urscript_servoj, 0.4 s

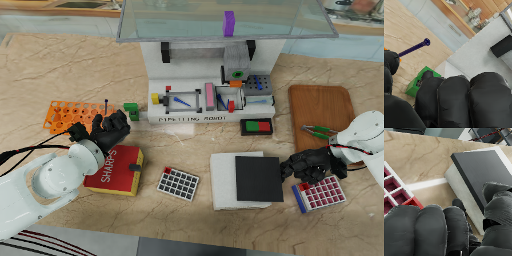R joints -48 -43 31 -59 16 17 77, 348 -236 74, -55 83 -7, -4 6 100, 36, tips -33 -111 188, -14 -162 203, -24 -119 108, -11 -113 98, 0 -120 88. L joints 77 -25 -39 -109 157 -13 -6, 476 270 129, 85 49 -20, 44 -86 -26, 37, tips -48 130 201, -38 169 196, -32 128 106, -16 126 95, -5 130 83. Camera 164 13 777, 41 3 -91, 9 -100 1
servoj([-0.8377, -0.7419, 0.5379, -1.0253, 0.2760, 0.2991, 1.3497]) # right
rq_move(156) # right
set_thumb([-0.033, -0.111, 0.188]) # right
set_index([-0.014, -0.162, 0.203]) # right
set_middle([-0.024, -0.119, 0.108]) # right
set_ring([-0.011, -0.113, 0.098]) # right
set_little([0.000, -0.120, 0.088]) # right
servoj([1.3518, -0.4303, -0.6763, -1.9040, 2.7348, -0.2199, -0.1013]) # left
rq_move(152) # left
set_thumb([-0.048, 0.130, 0.201]) # left
set_index([-0.038, 0.169, 0.196]) # left
set_middle([-0.032, 0.128, 0.106]) # left
set_ring([-0.016, 0.126, 0.095]) # left
set_little([-0.005, 0.130, 0.083]) # left

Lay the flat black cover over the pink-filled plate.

servoj([-0.8548, -0.7517, 0.5365, -1.0974, 0.2829, 0.3665, 1.3072]) # right
rq_move(157) # right
rq_move(154) # left
set_thumb([-0.048, 0.129, 0.201]) # left
set_index([-0.038, 0.170, 0.196]) # left
